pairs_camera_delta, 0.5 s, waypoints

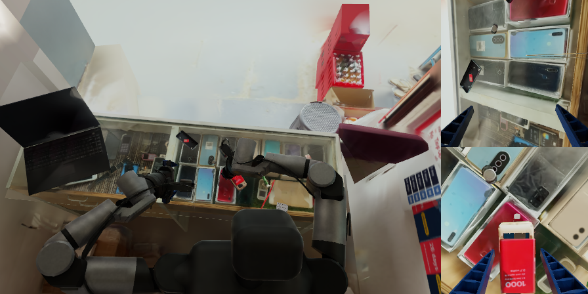R 59 116 1203, -10 27 96, 82 -52 23, 58. L -184 127 1091, 29 -5 96, -3 100 6, 101. Camera 1172, -2 -43 -90

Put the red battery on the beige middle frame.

R: position x=+0 y=-6 z=-13 rotation rx=+0.0 ry=+0.0 rz=+0.1 grip=+1 | L: position x=+0 y=+0 z=+0 grip=+1
